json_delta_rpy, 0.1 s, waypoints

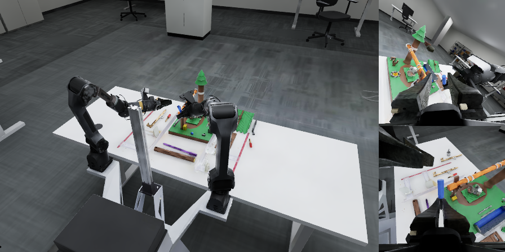R 317 5 187, 28 68 -68, 91 -41 -4, 5. L 319 88 236, 72 -69 -10, -51 -62 60, 35. Camera -614 -423 926, 72 31 -62, 38 -92 -1

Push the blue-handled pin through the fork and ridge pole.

{"right": {"position": {"x": 7.9, "y": 12.2, "z": 14.7}, "rotation": {"roll": 1.9, "pitch": -3.6, "yaw": 0.3}, "grip": 0.00}, "left": {"position": {"x": -9.7, "y": -11.4, "z": -3.4}, "rotation": {"roll": -1.8, "pitch": 1.5, "yaw": -3.3}, "grip": 0.34}}
